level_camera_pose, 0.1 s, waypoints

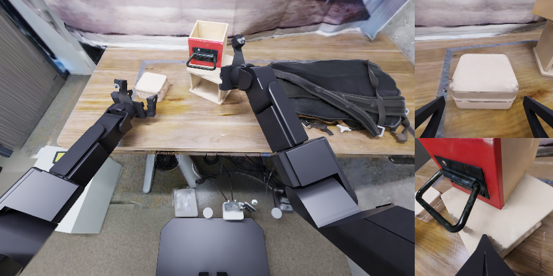R 48 385 463, -46 53 71, 89 21 41, 0. L -239 457 445, 24 24 94, 97 -1 -25, 99. Base. Camera 509, 0 87 50, 100 0 0
R512596366454553571589521541000 L440614361524524594597499475099 B500500500

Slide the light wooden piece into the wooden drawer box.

R512599365455556570589521540000 L440615361524524594597499475100
